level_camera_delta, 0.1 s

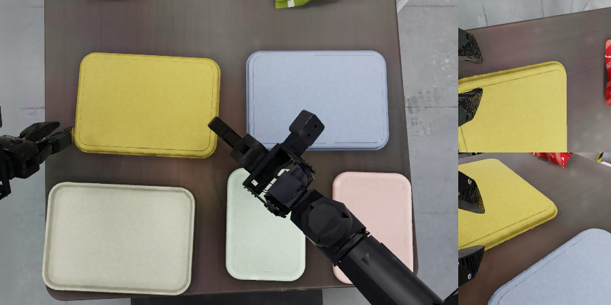R -12 959 151, -47 72 52, 58 69 -43, 43. L -339 967 153, 34 79 51, 94 -23 -26, 33. Camera 851, 1 99 10, 100 -1 0

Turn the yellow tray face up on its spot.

R500500500500500500501 L495501506500500499501
